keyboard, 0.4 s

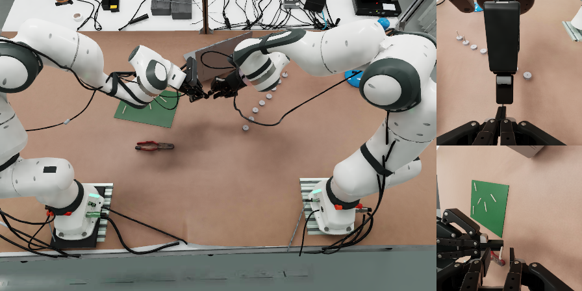R -7 895 635, -71 70 -1, 70 71 0, 32. L -38 913 639, 71 71 0, 1 -1 -100, 2. Camera 1076, 2 91 40, 100 -2 0

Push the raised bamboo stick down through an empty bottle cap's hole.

L> a1 x2
